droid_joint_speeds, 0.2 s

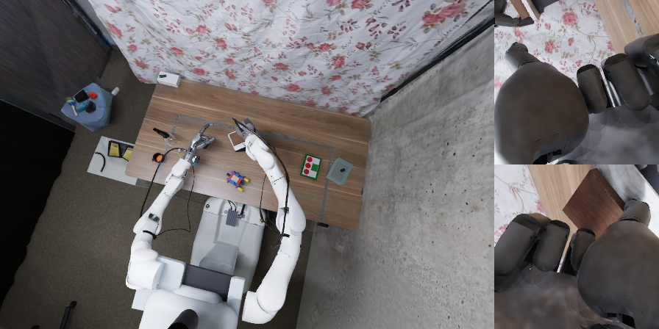R joints 6 -19 -58 -72 -55 18 47, 692 16 195, 18 -24 -95, -81 -59 0, 65, tips -34 -133 237, -33 -213 235, 0 -139 141, 17 -145 132, 34 -150 121. L joints 46 32 23 -72 -36 -17 -3, 661 201 156, 43 -90 10, 84 36 -40, 97, tips -55 117 234, -58 232 229, -8 139 139, 10 147 132, 30 150 125. Camera 310 -83 1305, 19 5 -98, 25 -97 0

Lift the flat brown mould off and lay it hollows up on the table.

[-0.03, -0.02, 0.00, -0.06, -0.01, -0.03, 0.00, 0.78, 0.000, 0.000, 0.000, 0.000, 0.000, 0.000, 0.000, 0.000, 0.000, 0.000, 0.000, 0.000, 0.000, 0.000, 0.000, 0.00, 0.00, 0.00, 0.00, 0.00, 0.00, 0.00, 0.00, 0.000, 0.000, 0.000, 0.000, 0.000, 0.000, 0.000, 0.000, 0.000, 0.000, 0.000, 0.000, 0.000, 0.000, 0.000]
